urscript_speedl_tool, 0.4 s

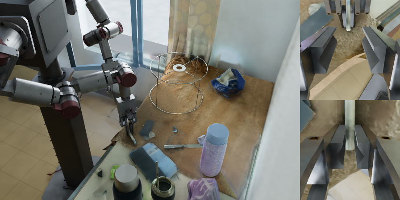R -103 1017 950, 4 100 -9, -91 0 -41, 10. L -148 901 1044, 27 72 -63, -92 -1 -40, 30. Camera 1041, 0 65 76, 100 0 0

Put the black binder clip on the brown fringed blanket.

speedl(in_tool([0.000, 0.000, 0.000, 0.00, 0.00, 0.00]), a=5) # right
rq_move(149) # right
speedl(in_tool([0.000, 0.000, 0.000, 0.00, 0.00, 0.00]), a=5) # left
rq_move(161) # left
